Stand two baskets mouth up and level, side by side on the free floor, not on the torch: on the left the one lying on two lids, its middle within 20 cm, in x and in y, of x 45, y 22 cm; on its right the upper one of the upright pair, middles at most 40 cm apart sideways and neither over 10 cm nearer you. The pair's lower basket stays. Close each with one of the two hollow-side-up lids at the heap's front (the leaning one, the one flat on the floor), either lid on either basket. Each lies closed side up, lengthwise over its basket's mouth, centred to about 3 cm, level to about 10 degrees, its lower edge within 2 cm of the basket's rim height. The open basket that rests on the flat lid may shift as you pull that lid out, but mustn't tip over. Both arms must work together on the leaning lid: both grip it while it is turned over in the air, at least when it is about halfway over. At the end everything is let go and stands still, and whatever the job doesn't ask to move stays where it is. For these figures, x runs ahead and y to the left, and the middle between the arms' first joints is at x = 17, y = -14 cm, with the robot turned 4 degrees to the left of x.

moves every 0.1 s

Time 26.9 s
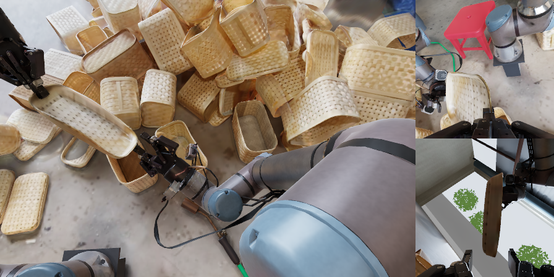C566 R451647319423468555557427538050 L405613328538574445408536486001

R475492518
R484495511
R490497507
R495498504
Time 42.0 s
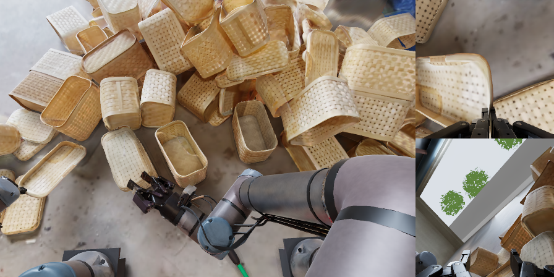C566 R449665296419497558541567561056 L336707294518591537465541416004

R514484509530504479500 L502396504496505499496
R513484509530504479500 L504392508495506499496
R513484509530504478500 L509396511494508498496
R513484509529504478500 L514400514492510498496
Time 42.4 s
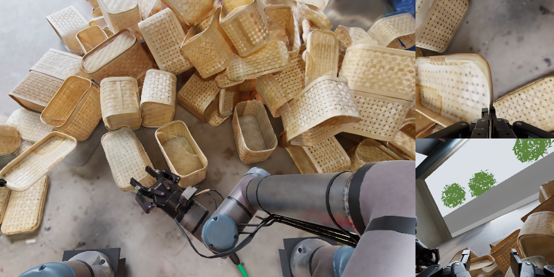C566 R452662298420497560553542574056 L337683296521592532461538416004

R514484509529504478500 L521409518490513497496
R514484509529504479500 L527417521488516497496
R514484509530504479500 L535429526485520496496
R514484509530504479500 L541438529482523495496
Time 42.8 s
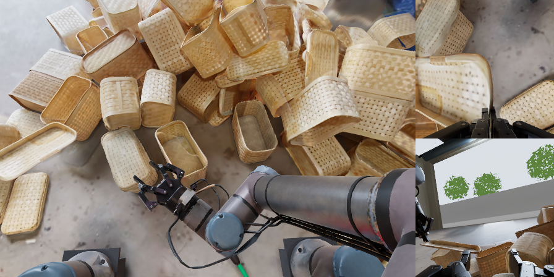C566 R455658300421496562561513578056 L343663301527594520452531418004

R514484509530504479500 L549449534479527494496
R514483509530504479500 L554458537477530493496
R514483509530504479500 L559465540475533493496
R514484509529504479500 L562471542473534492496
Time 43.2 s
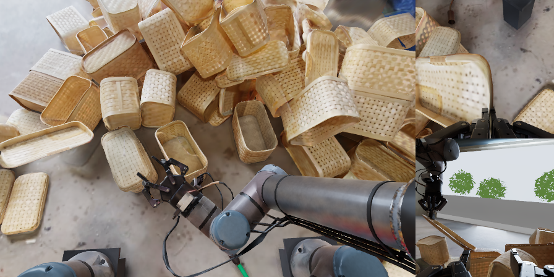C566 R458654302423494563563482576056 L355652310534594495434520427004

R513485509528504480500 L563473543473535492496
R512486509526504481500 L564474543473535492496
R510488507521503484500 L564474544473535492496
R508491505517502487500 L564475544473535492496
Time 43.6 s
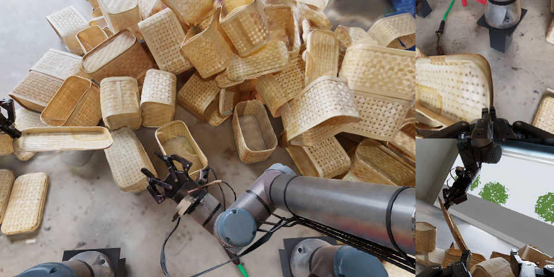C566 R461651304423492564560457567056 L371646320534587464417510446004

R505494503511501492500 L564475544472535492496
R503496502507501495500 L564475544472535492496
R502498501504500497500 L564475545472535492496
L563475545472535492496
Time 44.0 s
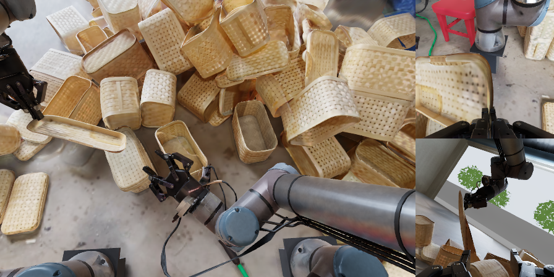C566 R462650305424492564558449563056 L386641331525573436405507470004

L562475544473535492496
L560476544474534492496
L550480536478528493496
L541484530482523495496
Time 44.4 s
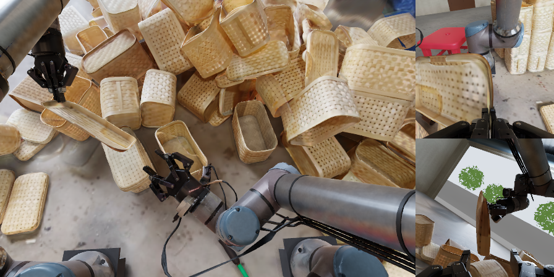C566 R462649305423492564558448563056 L400635341509556418401509495004

L527489520488515497496
L517493512493509498496
L509496506496505499496
L504498503498503499496
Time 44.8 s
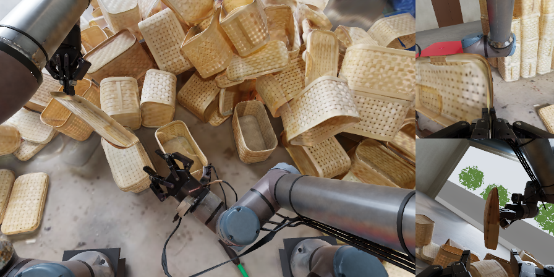C566 R462649305423492564558448563056 L405633344502549413401512504004

L502499502
hold
hold
hold
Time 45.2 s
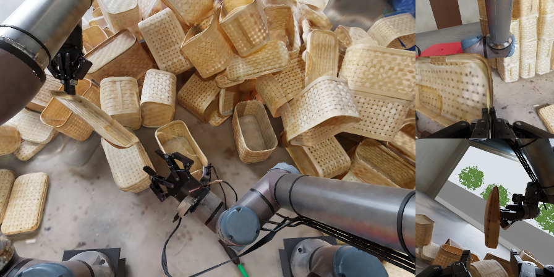C566 R462649305423492564558448563056 L405633345501548413401512505004

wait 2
R495499503
R491498507
R481496517499501499500
R472494526
R466493531498501498500
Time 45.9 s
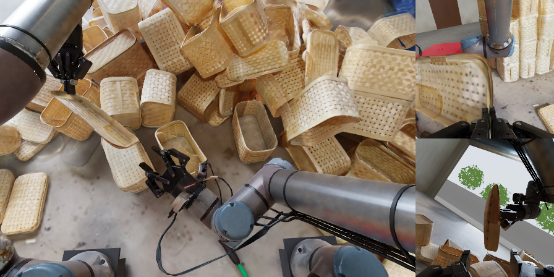C566 R458648308424493564558448563056 L405633345501548413401512506004

R463492534
R468494528
R475496522
R483498514
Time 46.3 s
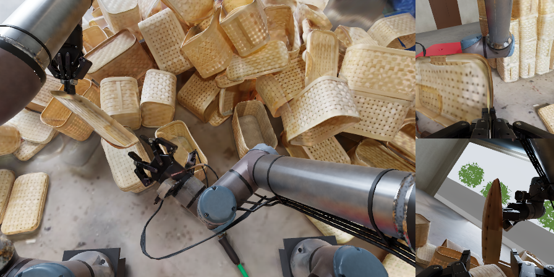C566 R451647315424494565558448563056 L405633345501548413401512506003

R490499508
R495500505
R497500502
hold
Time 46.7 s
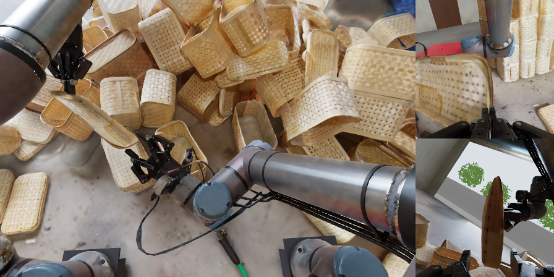C566 R449647317424494565558448563056 L405633345501548413401512506003

hold
hold
hold
R500501501499500500460
R500501501499500500460
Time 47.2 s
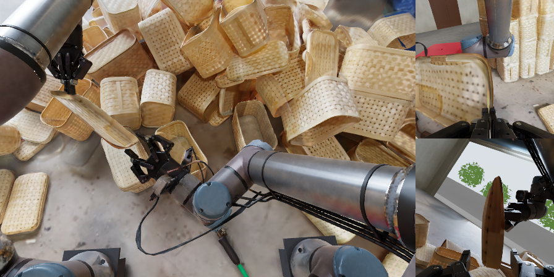C566 R449647317424494565557448563056 L405633345501548413401512506003

R500500501500500500460
hold
R500500501500500500460
R500500501500500500475
